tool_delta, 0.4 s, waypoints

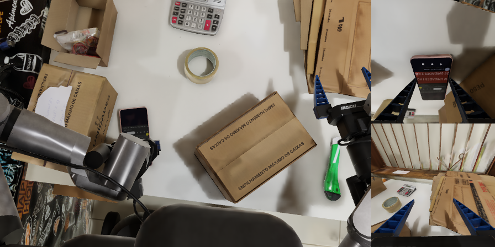R 340 778 227, -17 28 94, 98 1 18, 101. L -133 979 101, -2 97 24, -100 0 -9, 77. Camera 1000, 0 99 16, 100 0 0

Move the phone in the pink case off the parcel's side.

L478495473500500500459
